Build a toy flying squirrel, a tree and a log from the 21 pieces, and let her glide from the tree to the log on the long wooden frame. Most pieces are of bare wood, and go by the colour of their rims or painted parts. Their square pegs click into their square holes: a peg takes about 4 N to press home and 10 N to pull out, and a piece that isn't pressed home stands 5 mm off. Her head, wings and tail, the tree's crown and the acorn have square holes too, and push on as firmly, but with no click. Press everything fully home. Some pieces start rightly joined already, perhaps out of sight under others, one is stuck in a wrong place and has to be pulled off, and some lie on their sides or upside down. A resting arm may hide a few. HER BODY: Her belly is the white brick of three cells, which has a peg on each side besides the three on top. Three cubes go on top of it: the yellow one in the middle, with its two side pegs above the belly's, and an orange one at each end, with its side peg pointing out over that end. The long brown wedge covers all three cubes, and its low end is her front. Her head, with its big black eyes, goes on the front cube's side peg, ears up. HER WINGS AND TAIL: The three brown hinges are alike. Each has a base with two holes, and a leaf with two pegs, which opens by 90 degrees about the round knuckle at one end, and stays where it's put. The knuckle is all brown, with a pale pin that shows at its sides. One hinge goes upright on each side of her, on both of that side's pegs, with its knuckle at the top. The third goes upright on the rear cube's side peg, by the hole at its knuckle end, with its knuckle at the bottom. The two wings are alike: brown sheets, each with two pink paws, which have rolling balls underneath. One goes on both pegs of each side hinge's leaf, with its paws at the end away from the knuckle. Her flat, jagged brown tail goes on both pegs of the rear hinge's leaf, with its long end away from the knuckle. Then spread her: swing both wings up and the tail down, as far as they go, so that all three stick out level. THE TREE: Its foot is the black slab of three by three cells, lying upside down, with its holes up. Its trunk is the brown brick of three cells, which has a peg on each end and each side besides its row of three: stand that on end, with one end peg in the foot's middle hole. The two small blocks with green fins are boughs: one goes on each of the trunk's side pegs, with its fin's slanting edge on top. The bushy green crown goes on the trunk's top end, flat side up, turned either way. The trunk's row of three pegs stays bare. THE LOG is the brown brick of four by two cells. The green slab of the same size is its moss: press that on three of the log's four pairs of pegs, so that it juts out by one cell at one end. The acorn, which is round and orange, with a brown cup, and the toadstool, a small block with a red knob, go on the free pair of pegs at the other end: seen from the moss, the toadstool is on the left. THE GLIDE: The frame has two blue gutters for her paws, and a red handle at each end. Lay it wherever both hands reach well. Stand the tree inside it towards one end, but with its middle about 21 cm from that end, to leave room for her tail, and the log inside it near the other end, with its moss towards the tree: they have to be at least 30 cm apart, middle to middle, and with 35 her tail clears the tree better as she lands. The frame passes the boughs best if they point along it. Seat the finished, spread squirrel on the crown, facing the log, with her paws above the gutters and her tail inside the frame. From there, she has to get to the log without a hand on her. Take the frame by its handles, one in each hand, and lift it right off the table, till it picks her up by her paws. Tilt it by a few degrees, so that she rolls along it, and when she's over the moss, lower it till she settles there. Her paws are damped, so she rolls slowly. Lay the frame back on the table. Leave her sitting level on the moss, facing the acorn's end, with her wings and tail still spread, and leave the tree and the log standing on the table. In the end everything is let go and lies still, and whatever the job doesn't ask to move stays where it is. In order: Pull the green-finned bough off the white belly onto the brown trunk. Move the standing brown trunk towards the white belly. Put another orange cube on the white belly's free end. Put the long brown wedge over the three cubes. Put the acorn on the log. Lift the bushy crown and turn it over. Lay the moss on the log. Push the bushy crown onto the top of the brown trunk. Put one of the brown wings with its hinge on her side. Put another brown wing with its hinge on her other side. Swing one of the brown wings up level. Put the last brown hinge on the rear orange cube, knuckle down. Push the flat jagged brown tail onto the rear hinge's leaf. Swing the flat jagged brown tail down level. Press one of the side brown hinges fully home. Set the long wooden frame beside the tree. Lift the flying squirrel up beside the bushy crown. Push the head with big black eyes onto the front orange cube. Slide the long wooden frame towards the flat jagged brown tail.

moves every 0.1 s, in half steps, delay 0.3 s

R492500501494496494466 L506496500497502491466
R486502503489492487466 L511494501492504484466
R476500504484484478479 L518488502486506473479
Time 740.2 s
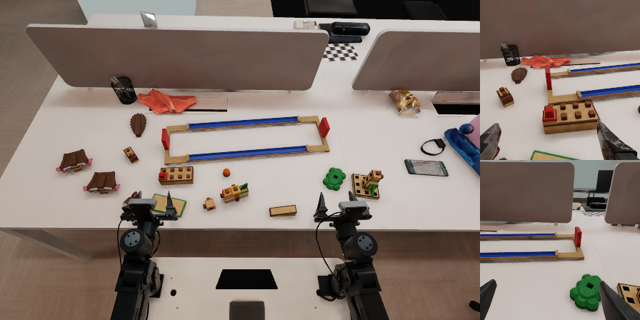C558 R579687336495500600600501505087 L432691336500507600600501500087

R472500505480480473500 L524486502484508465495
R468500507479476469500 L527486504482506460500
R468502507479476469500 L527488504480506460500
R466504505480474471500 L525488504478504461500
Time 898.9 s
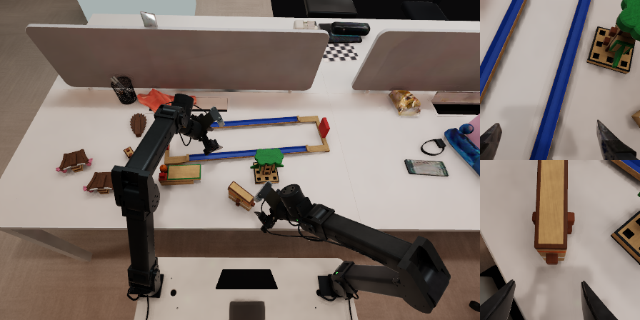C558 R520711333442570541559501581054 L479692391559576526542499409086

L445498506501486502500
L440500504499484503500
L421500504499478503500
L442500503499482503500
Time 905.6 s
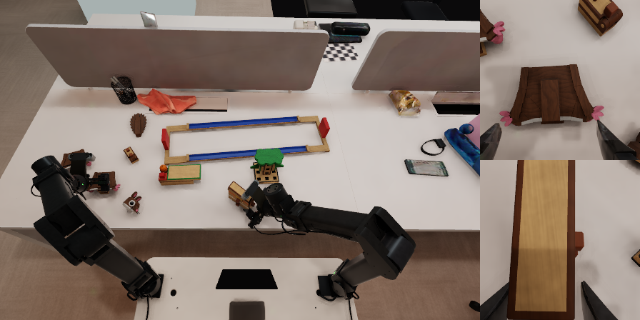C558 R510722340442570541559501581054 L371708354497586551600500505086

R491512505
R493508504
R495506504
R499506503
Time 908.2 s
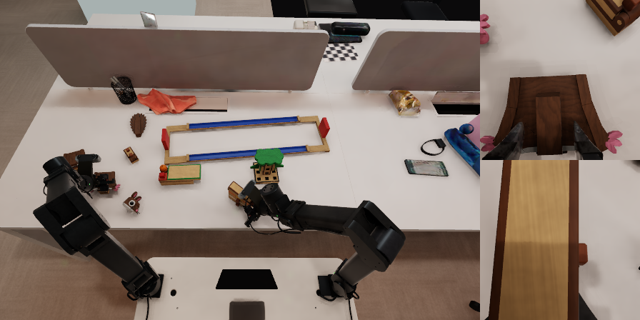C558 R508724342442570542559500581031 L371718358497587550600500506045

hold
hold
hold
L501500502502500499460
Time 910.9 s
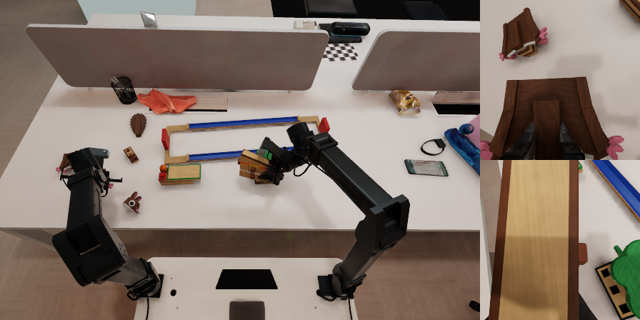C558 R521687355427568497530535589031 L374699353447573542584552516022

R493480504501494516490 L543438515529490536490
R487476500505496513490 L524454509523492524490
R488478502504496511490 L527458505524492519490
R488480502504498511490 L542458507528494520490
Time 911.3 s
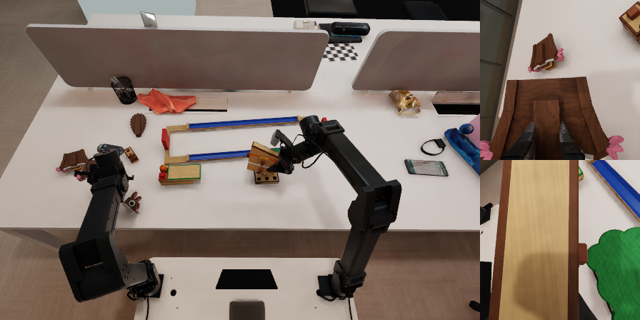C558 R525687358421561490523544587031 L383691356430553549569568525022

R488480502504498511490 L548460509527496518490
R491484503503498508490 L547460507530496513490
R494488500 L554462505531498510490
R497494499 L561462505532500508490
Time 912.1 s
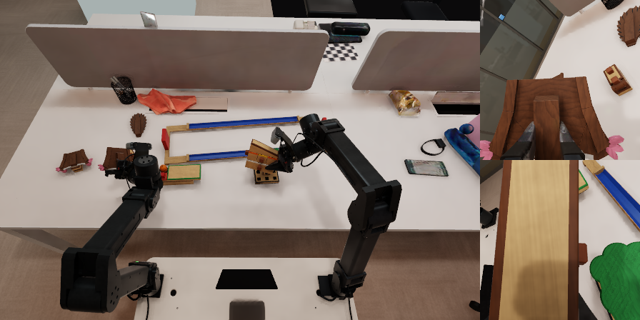C558 R524685359419557490520544588031 L404681360427525563560568543022

L541480497520502495490
L555484494521506495490
L571484497525510493490
L544486498519504494490
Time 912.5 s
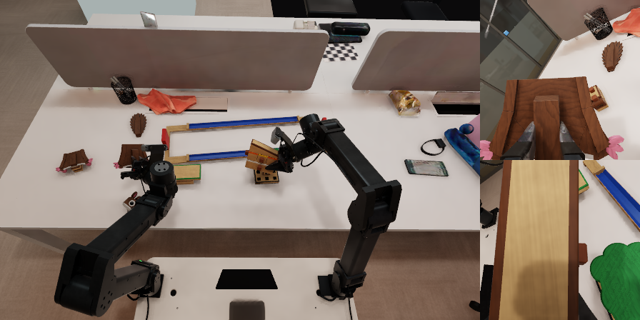C558 R524685359419557490520544588031 L416678361431516570563562548022

L542488494516506492490
L554490492518510490490
L571490492520514489490
L544490493516508490490
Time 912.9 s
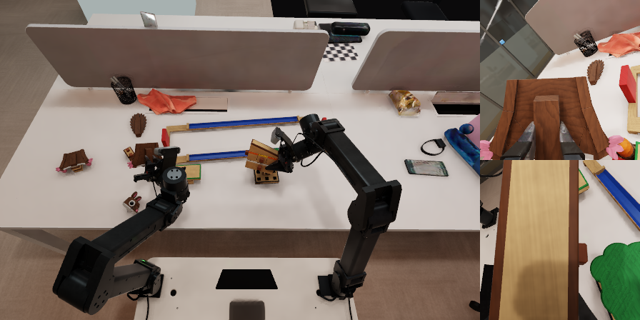C558 R524685359419557490520544588031 L427677361437511577568555548022

L544492491514508491490
L555494488515512488490
L571494486516518486490
L544492491511510490490
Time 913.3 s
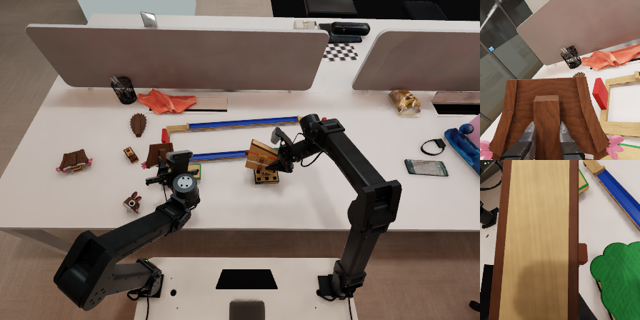C558 R524685359419557490520544588031 L438676360445507583575547546022

L543494490511510490490
L556496485511514488490
L572496482512520485490
L542496488509512489490
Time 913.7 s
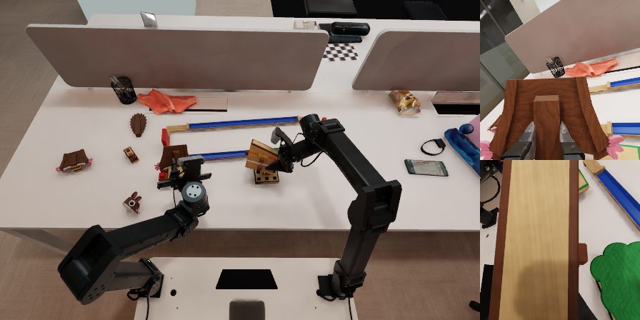C558 R524685359419557490520544588031 L450675358454504589582540540022

L541496484509512489490
L554496479509516489490
L570498476508522487490
L542496486507514489490
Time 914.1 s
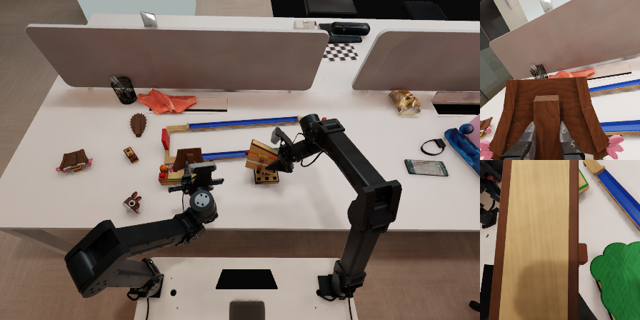C558 R524685359419557490520544588031 L461675355465502594589532532022

L543496483507514489490
L555498477507518489490
L570500470506524487490
L542496481505514490490
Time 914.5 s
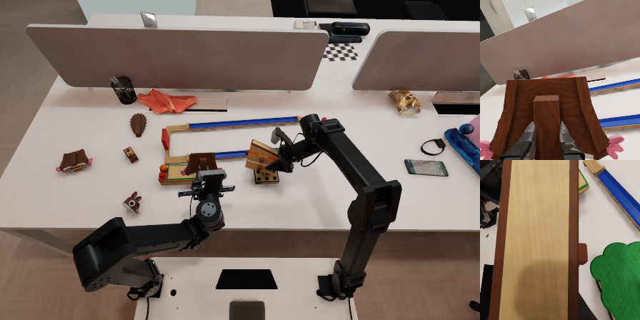C558 R524685359419557490520544588031 L472675351477500597594525522022

L543496479505516490490
L554496471504520488490
L569496466506524487490
L543496479505516490490
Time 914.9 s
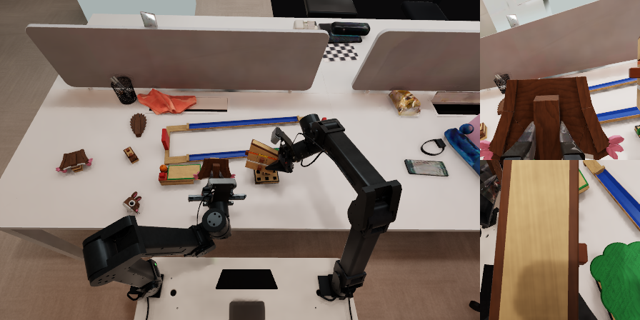C558 R524685359419557490520544588031 L483676346489498599597520511022

L543496477503516490490
L553496469503520490490
L565500463505526490490
L545496476504518492490
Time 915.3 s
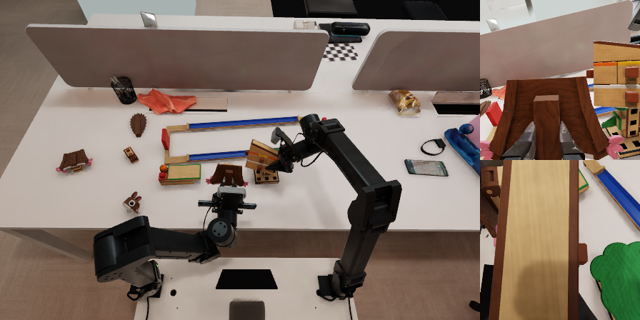C558 R524685359419557490520544588031 L493677341502497600599515499022

L539496485504514492490
L540500486502514493490
L542504486502516495490
L534500488502514495490
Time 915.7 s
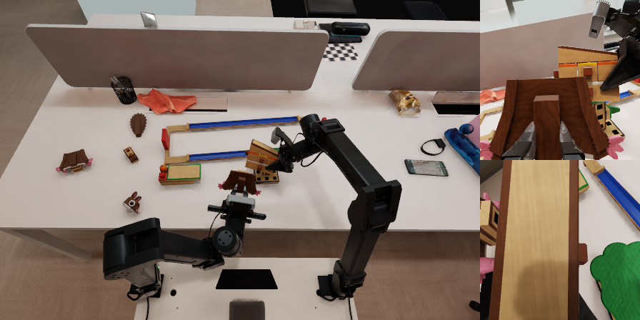C558 R524685359419557490520544588031 L502677336514495599598512487022

L526500491502512495490
L517496494502508495490
L511498502502504495490
L510500509
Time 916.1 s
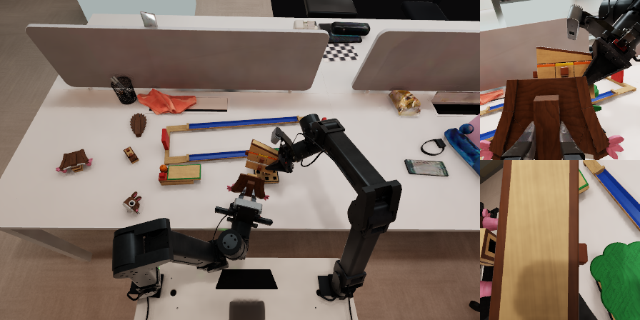C558 R524685359419557490520544588031 L509679333523494597597511478022

L508502512
L507500514501504497490
L508500512
L508502510
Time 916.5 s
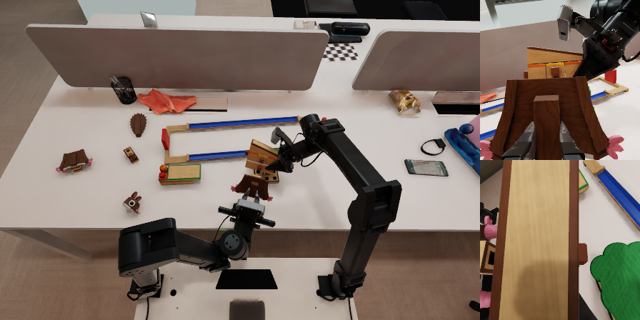C558 R524685359419557490520544588031 L511680334525494597597511476022

L504502507
L501496504
L501494502
L501496502
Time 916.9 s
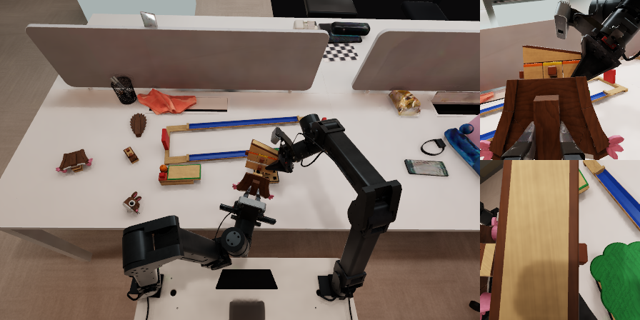C558 R524685359419557490520544588031 L512681336526494596596511475022

L501496502
L501496502
L501496502
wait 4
L506482517
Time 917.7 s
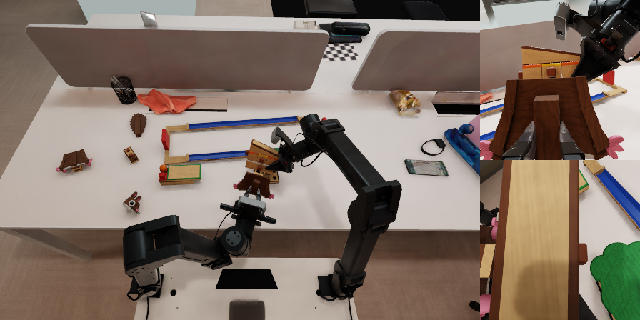C558 R524685359419557490520544588031 L512680336526493596596510475022

L511466532502502499490
L514458542
L514460542
L512478528
L506496513
L501504504
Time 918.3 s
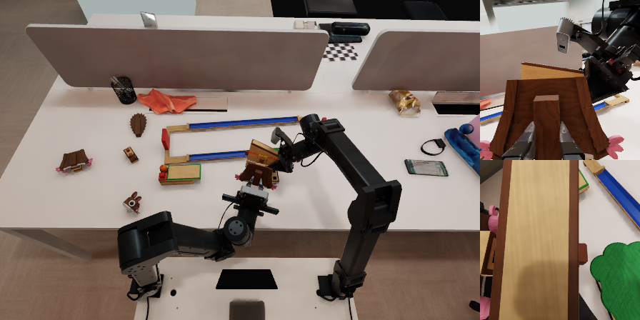C558 R524685359419557490520544588031 L514673344526492596596509475022

hold
hold
hold
hold
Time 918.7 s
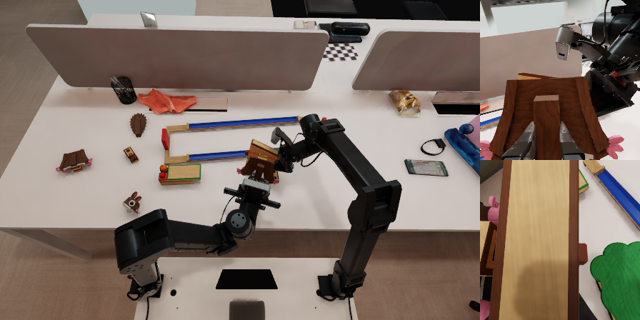C558 R524685359419557490520544588031 L515672345527492596596509474022

hold
hold
hold
hold
L502500499
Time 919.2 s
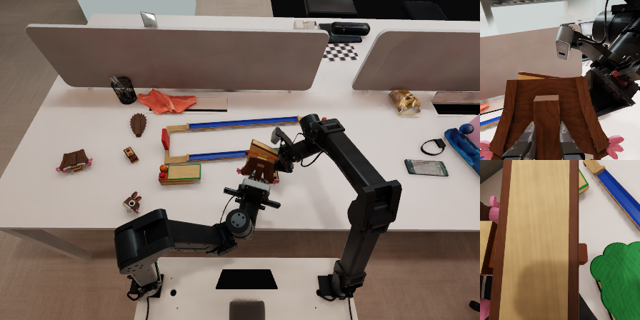C558 R524685359419557490520544588031 L515673345527492596596510474022

L503502501
L503502503
hold
L501500504
hold
L501500504
L501500504
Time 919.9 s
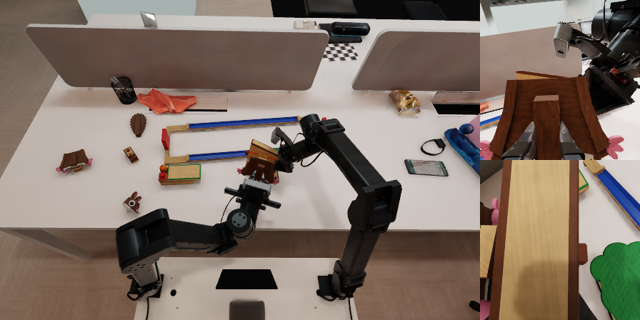C558 R524685359419557490520544588031 L516673345527493596596510474022

L502500506
L502500506
R495494491499498503490 L499508509501500502490
R490490484496496506490 L498514511499498504490
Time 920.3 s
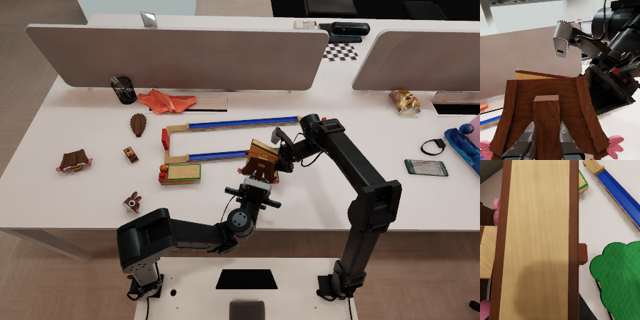C558 R524685359419557490520544588031 L516674346527493596596510474022

R486484477494494508490 L497522516498496507490
R481476469491492511490 L494528521495496510490
R476470462488490515490 L490532520494494513490
R471462453488488519490 L488538521493492517490
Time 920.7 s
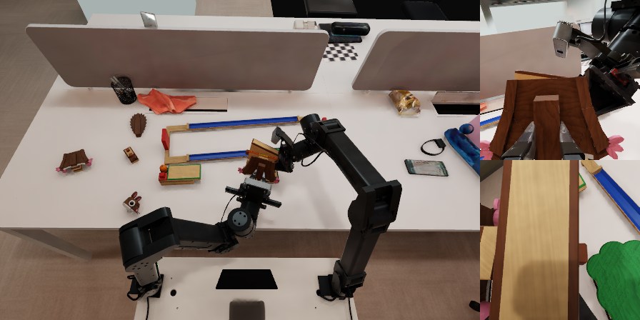C558 R525685360419558491521543588031 L517674347527492596596509474022

R471462451488488519490 L486536520493492515490
R469462453488488519490 L486534520493492515490
R469462453488488521490 L485534518493494515490
R469460452488488521490 L485532518494494515490
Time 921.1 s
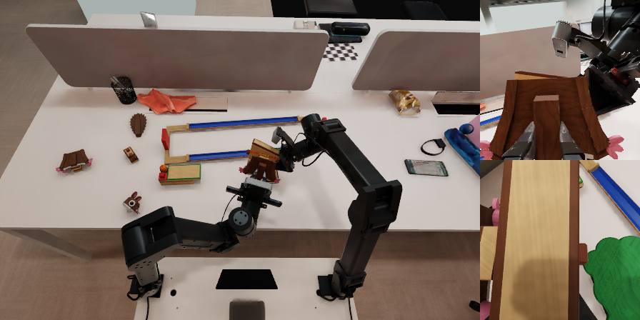C558 R525686360420559492523543587031 L517675347528492596596510473022

R472466461491488518490 L486524515495494510490
R474470469493490515490 L490516514496494508490
R478472472494490515490 L489514512498496507490
R479476476496492514490 L491510510498496505490
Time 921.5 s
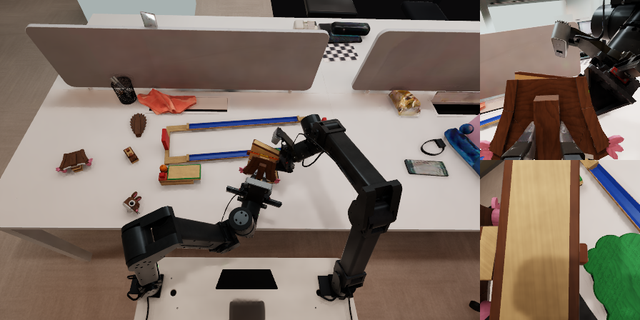C558 R525686360420559492523543587031 L517675347528493596596510473022

R482480479498492511490 L492506509499496503490
R483480481498492511490 L492508509
R484484484499494509490 L494502506501496502490
R486486490499494509490 L494498506500498500490
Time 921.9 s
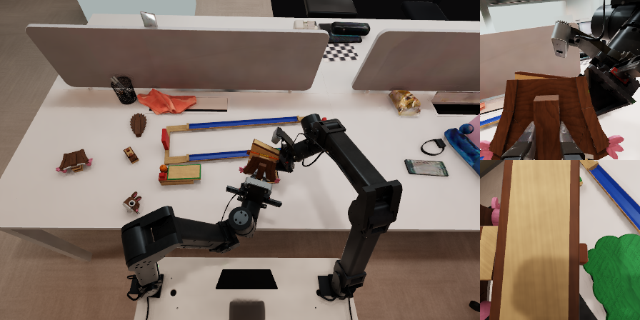C558 R525686360420559492523543587031 L517675347528492596596510473022

R489486491501496508490 L494498506
R488486489498496507490 L496498506
R487488487498496507490 L496500506
R489488487498496507490 L495500504
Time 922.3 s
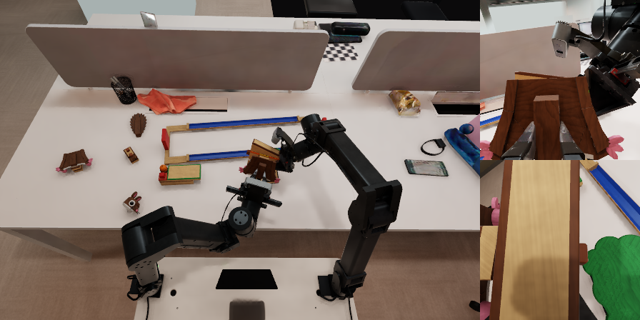C558 R525686360420559492523543588031 L517675347528492596596510473022

R490488489498496507490 L495500504
R490486489498494507490 L495500504
R490488489498496507490 L495500504
R490490489498496505490 L497502503
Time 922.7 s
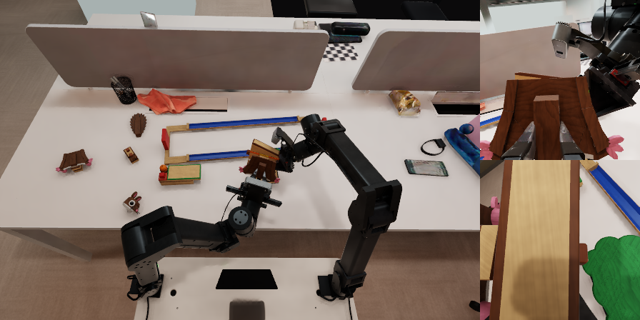C558 R525686360420559492523543587031 L517675348528492596596510473022

R490492491498496505490 L498506505
R492492490 L497504503
R492494490 L497504503
R492494490 L497506503
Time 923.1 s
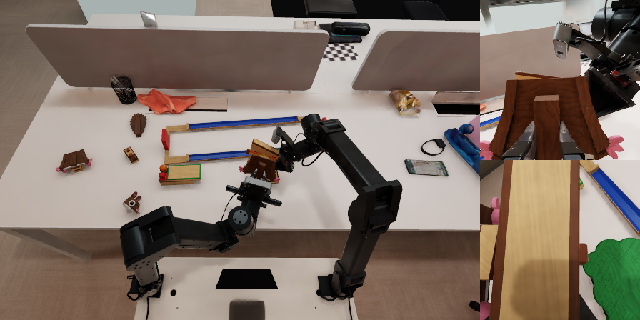C558 R525686360419558492522542588031 L517674348528492596596509473022

R492494490 L497506503
R492494490 L497506503
R492494490 L497506503
R492494490 L497504503
R492494490 L497506503
R492494490 L497506503
R493494492 L496500495
R493494492 L494494487
R494496494 L494494483
R499500498498500501490 L497496484
L499496484
R504504505 L499494484
R507504508 L499496484
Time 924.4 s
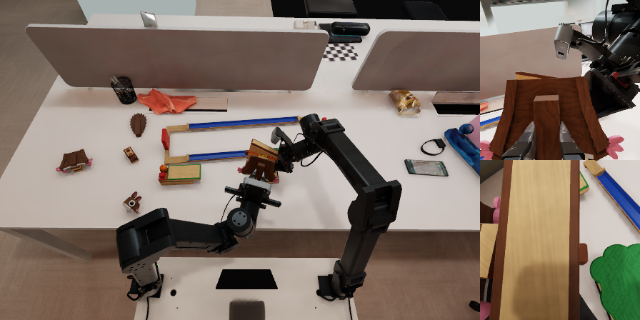C558 R524685359418557490519543588031 L516673346527492596596509474022

R508506510502504495490 L501500491
R510508511504504494490 L504500494
R509508514504504494490 L504500494
R508508512504504494490 L504500494
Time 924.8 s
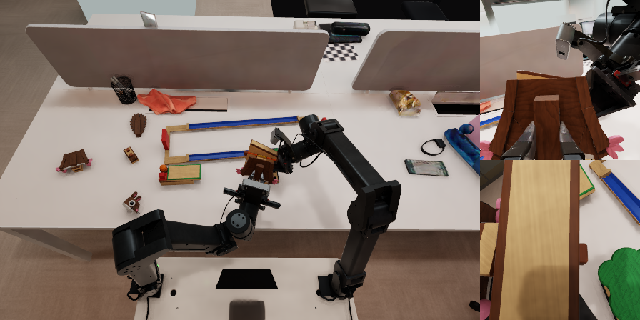C558 R523684357417555488517546587031 L515672345526493596596510475022

R507508508504502494490 L504498494
R504506505 L504498494
R503504503 L504498494
L502498495
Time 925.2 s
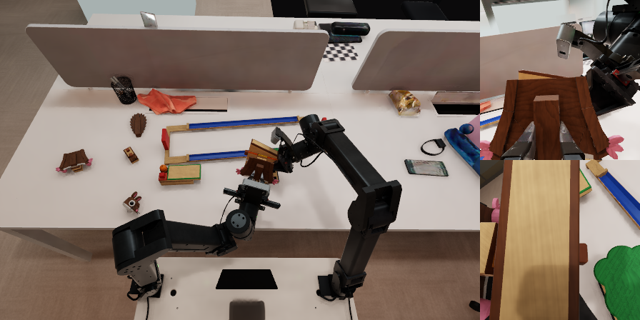C558 R523684358418556489519545588031 L515672345526493596596510475022

L503498497
hold
hold
hold
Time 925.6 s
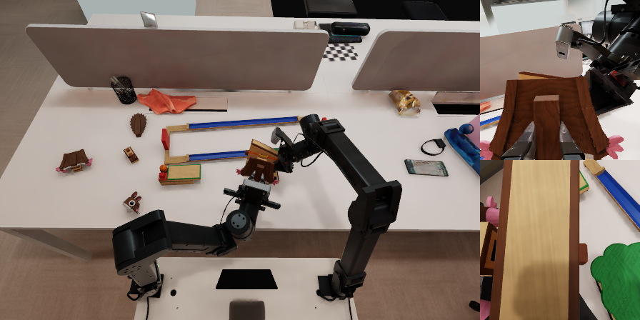C558 R524685359418557490520544588031 L515672344526493596596510474022

hold
L499500503
L499502504502500499490
L500502506
L501504508
L501504508
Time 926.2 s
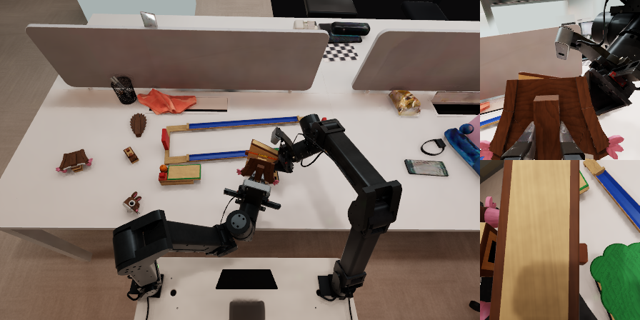C558 R524685359418557490519543588031 L515672344527492596596510474022

L501502508
L501500508
L503500508
L502500506
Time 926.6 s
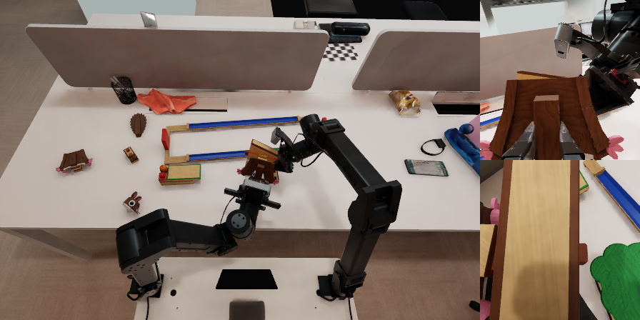C558 R524685359418557490519543588031 L515673345527492596596510474022

L501498504
L499498503
L494500502
L495498504
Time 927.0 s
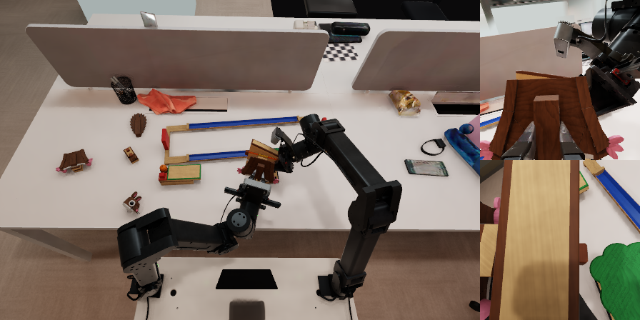C558 R524685359418557490520543588031 L516673346527492596596510474022

R499498498 L498494505
L499494504
L503494503
L504496501
L506498498
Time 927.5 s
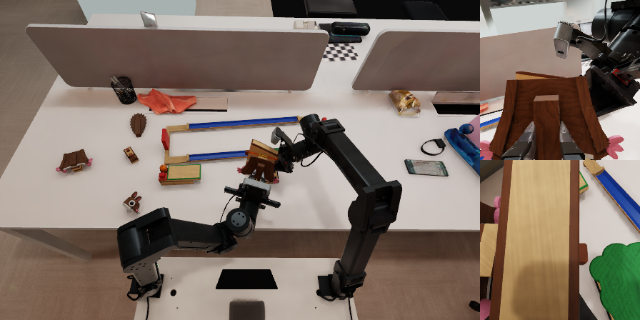C558 R524685359418557490520543588031 L516673346527492596596510474022

R499500496 L504504499
R499498496 L503506497
R499498496 L499508496
R499498496 L495508498
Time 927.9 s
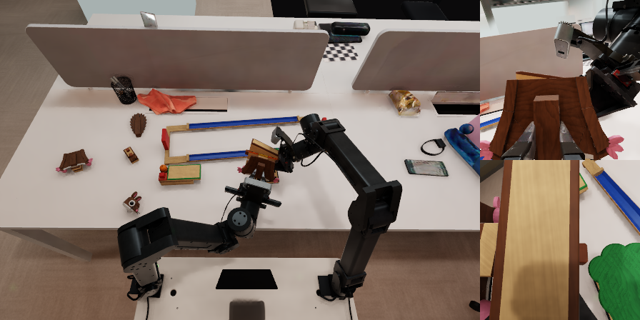C558 R524685359418557491520543588031 L516673346526492596596510475022

L492504501
L491502505
R496494495497500503490 L497508510498500505490
R495490491495498504490 L503514516496498508490
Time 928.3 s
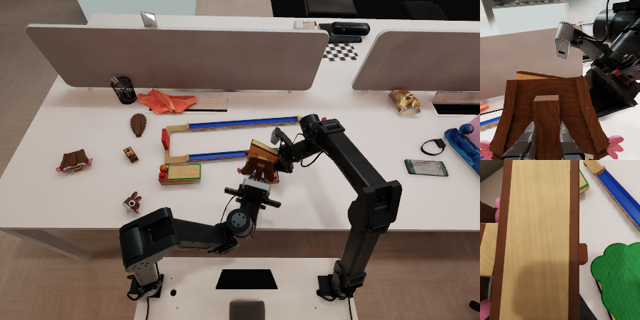C558 R524685358419557490519543588031 L515674346527491596596509474022

R492486482494496506490 L502522518495496510490
R488482477492494509490 L498530520496496512490
R481478469489492512490 L494536519494494515490
R476470460489490517490 L489540518493494517490
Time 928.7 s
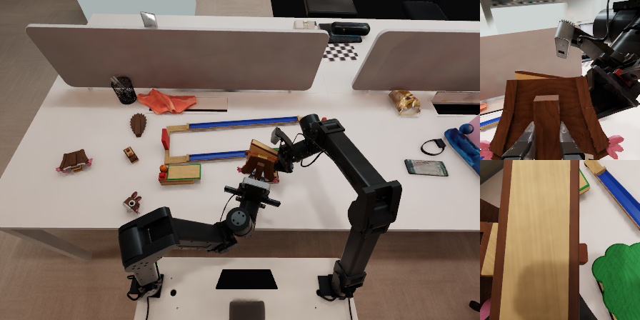C558 R524684359419557490520544588031 L516674347527491596596509474022

R476470460489490517490 L489538517491494518490
R476470460489490517490 L489536517493494517490
R476470460489490517490 L488536515493494517490
R474470462489490517490 L488534515493494517490
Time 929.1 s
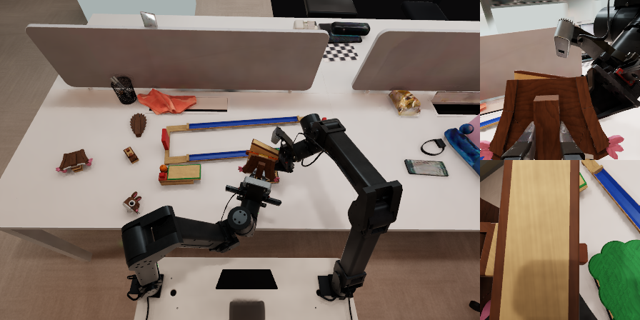C558 R524685359419558490521543588031 L516674348527491596596509474022

R479476469490492514490 L489526512494494515490
R481480477493494511490 L492520509496496512490
R485484482495494510490 L494518508497496510490
R487488486494496508490 L494514506497496510490
R488490489496496508490 L496508506498498507490
R490490489496496508490 L496510506498498507490
R490492491498496505490 L497506503499498504490
R494496494498498505490 L499502503499500503490
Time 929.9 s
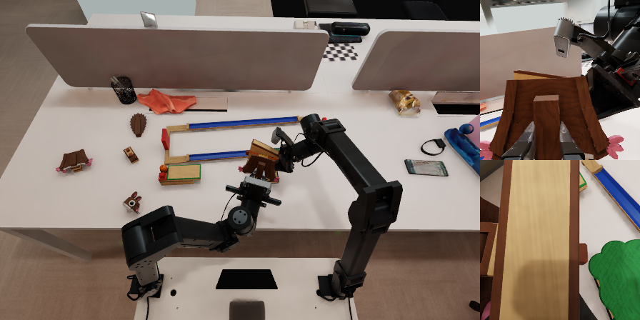C558 R524685359419558491521543588031 L516674348527491596596509474022

R494498496
R494496494 L499504503
R493496492 L499502503
R493496492 L499502503
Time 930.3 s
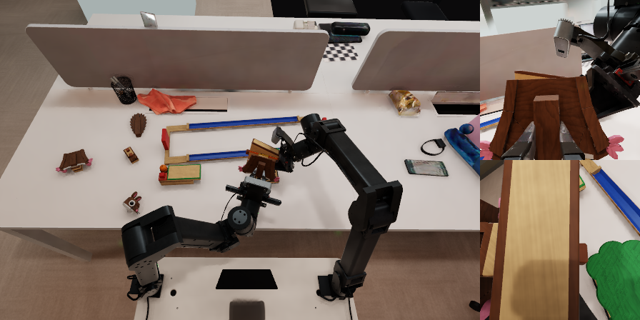C558 R525685359419558491521542588031 L516674348527491596596510474022

R494496494 L499504503
R494496494 L499504503
R494496494 L499504503
R494496494
